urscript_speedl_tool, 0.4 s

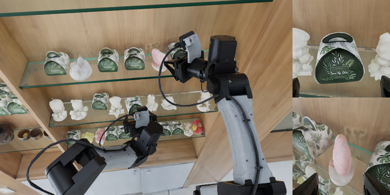R 87 432 502, -62 32 71, 76 1 66, 50. L -39 713 473, -25 20 95, 97 1 25, 92. Camera 761, 0 78 62, 100 0 0

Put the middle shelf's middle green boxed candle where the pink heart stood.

speedl(in_tool([-0.002, -0.006, 0.080, 0.02, -0.01, 0.01]), a=5) # right
rq_move(127) # right
speedl(in_tool([-0.006, -0.001, 0.050, 0.00, 0.00, 0.00]), a=5) # left
rq_move(19) # left
